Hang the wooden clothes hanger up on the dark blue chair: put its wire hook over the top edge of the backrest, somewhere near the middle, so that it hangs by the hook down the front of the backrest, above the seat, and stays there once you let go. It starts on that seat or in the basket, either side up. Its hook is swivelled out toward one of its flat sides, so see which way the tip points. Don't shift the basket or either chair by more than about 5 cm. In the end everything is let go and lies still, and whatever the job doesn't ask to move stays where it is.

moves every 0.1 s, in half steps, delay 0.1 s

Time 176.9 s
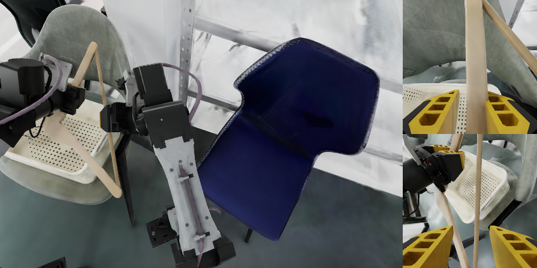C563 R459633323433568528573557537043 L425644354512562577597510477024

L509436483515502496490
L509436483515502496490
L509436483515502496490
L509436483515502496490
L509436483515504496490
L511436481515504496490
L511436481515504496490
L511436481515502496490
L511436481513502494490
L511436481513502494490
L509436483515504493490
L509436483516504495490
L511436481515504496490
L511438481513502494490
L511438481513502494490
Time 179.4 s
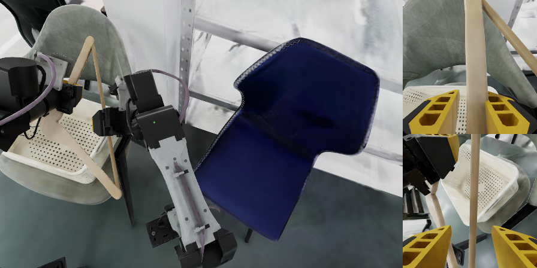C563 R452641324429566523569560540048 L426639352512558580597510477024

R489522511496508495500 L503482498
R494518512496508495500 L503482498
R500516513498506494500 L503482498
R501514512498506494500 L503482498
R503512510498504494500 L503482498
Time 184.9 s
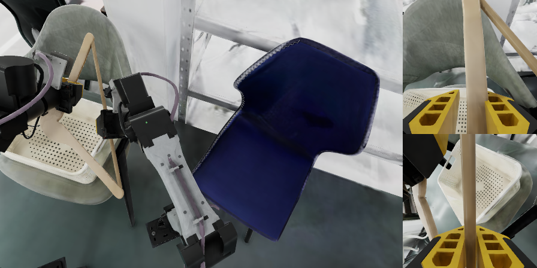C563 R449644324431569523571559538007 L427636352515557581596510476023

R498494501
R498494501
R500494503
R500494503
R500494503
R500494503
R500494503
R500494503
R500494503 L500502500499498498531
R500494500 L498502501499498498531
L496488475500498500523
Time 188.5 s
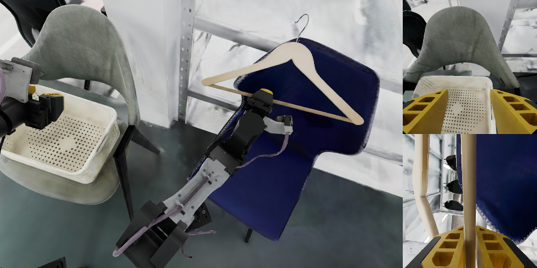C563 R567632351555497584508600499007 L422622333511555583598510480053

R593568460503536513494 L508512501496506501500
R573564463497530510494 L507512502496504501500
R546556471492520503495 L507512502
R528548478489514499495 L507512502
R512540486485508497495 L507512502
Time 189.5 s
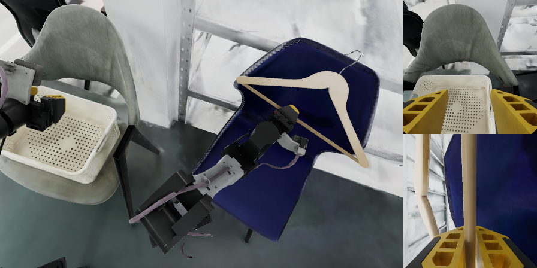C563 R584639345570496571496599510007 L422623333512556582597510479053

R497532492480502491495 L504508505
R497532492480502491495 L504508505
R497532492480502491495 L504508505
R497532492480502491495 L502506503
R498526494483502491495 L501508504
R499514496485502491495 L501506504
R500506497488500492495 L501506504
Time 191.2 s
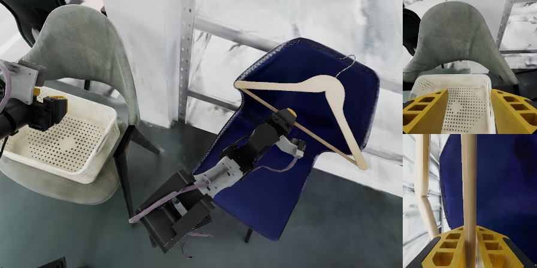C563 R583643344571499570498600504007 L423624333513557581597510478053

R498502501493500495495
R498500501495500497495
hold
L498496501
L498496501
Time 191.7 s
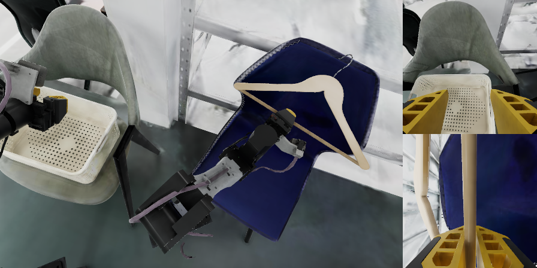C563 R583643344571499570500600502007 L423624333513557581597510478053

R506502518499498498495
R516502533502496499495 L500496500
R533504558 L500496500
R539492579505494496495 L499496498
R541482587509492493495 L499496498
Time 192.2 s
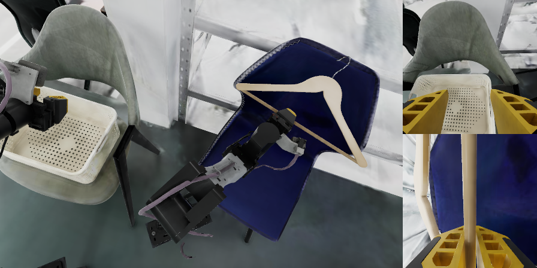C563 R588648351570502571498600499007 L423624333513557581597510478053

R540484586509494493495 L499496498
R527516563508496494495 L500496500
R515542542508496497495 L499496498
R505558516 L500496500
R497568505 L500496500
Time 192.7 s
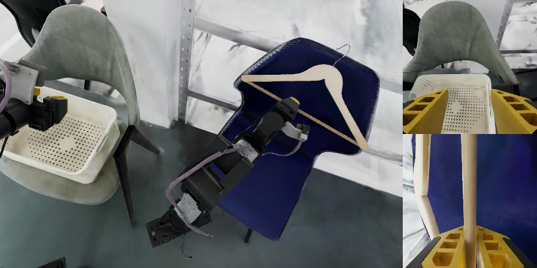C563 R594653362568494573503600505007 L423624333513557581597510478053

R492566499 L499496498
R492560499 L500496500
R496542501 L500496500
R497534502 L500496500
R497530502497498505495 L499496498
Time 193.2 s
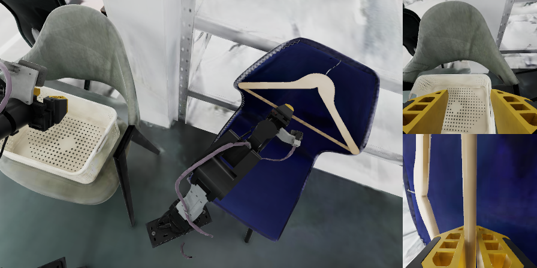C563 R593660361568493573504600506007 L423624333513557581597510478053

R495528504497498505495 L500496500
R495526504497498505495 L500496500
R497526502497498505495 L500496500
R497526502497498505495 L499496498
R497526502497498505495 L499496498
R497524502497498505495 L499496498
R497524502497498505495 L500496500
R497524502497498505495 L500496500
R497524502497498505495 L500496500
R497524502497498505495 L500496500
R495524504497498505495 L499496498
R497522502497498505495 L499496498
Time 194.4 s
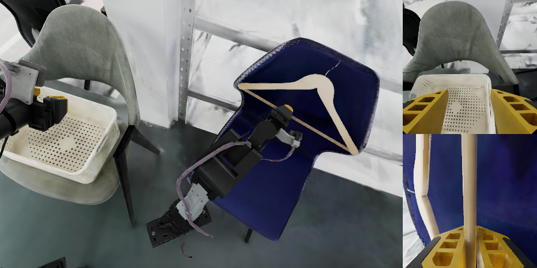C563 R593661361568493573504600506007 L423624333513557581597510478053

R497520502495498504495 L500496500
R497520502495498504495 L500496500
R497520502497498505495 L500496500
R497520502497498505495 L499496498
R498520501497500505495 L499496498
R498520501497500505495 L500496500
R498520501497500505495
R497520502495498504495 L500496500
R497520502495498504495 L499496498
R497520502495498504495 L500496500
R497520502495498504495 L500496500
R497520502497500505495 L500496500
R498510501498500501540 L500496500
R498500501500500500540 L500496500
R500496503500498500540 L500496500
R500486503503498498536 L499496498
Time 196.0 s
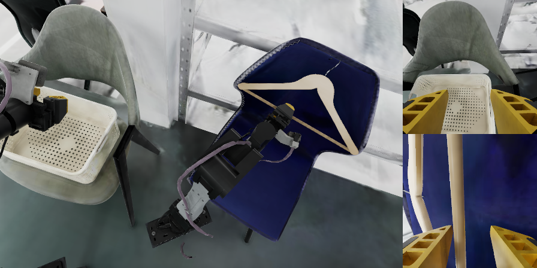C563 R593663361569495573502600505053 L423624333513557581597510478053

R490480487503498498527
R480474472503500498509
R465468449
R455448431508498494500
R457446427508498491500
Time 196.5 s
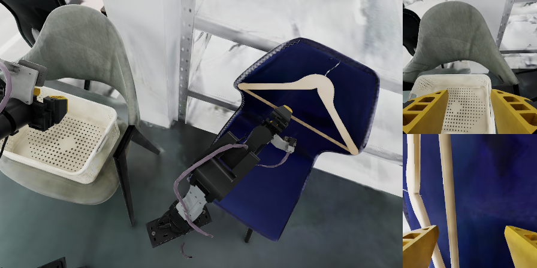C563 R588665354569498572500600502080 L423624333513557581597510478053

R461454434508498491500
R467464452508496494500
R472468461508496494500
R480466472508496494500
R485466481508496494500
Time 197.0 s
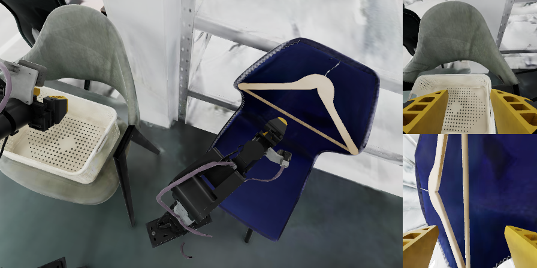C563 R582664343569498572500600502080 L423624333513557581597510478053

R491464489509498493500
R493468495508498494500
R496468495508498494500
R498468497508498494500
R498468497508498494500
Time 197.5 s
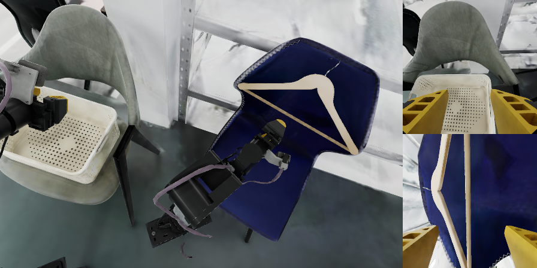C563 R581663342569497572501600503080 L423624333513557581597510478053

R498468497508498494500
R498468497508498494500
R498468497508498494500
R498472497506498495500
R499480498
R500490500
R500494500
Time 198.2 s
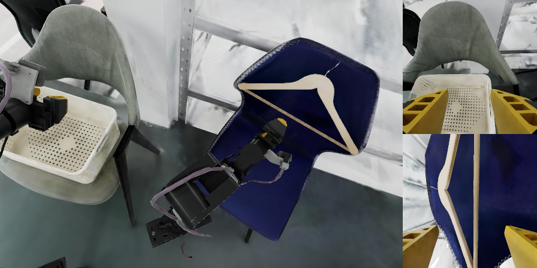C563 R580660342568494573503600506080 L423624333513557581597510478053

R500494500
R502494499
R502496499
R503496500
R501496502
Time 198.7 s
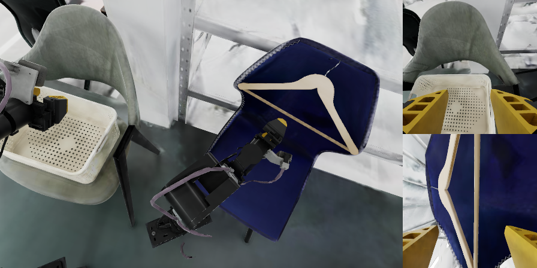C563 R580660342568494573503600506080 L423624333513557581597510478053

R501496502
R501496502
R501496502
R501496502
R501496502
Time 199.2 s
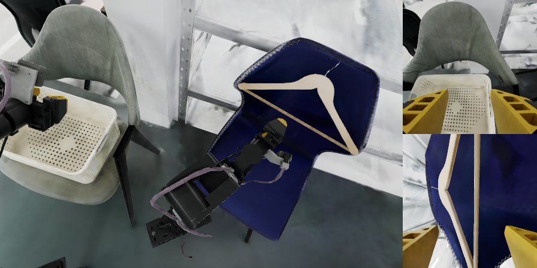C563 R580660342568494573503600506080 L423624333513557581597510478053

R501496502
R501496502
R501496502
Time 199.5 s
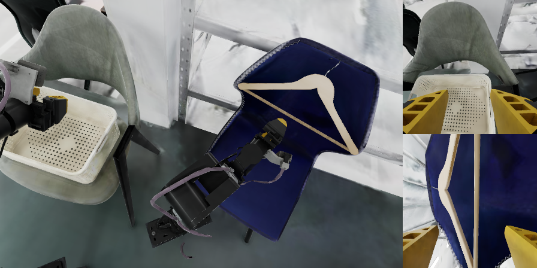C563 R580660342568494573503600506080 L423624333513557581597510478053

R501496502
R500496500
R501496502
R501496502
R500496500
R501496502
R501496502
R501496502
R501496502
R501496502
done
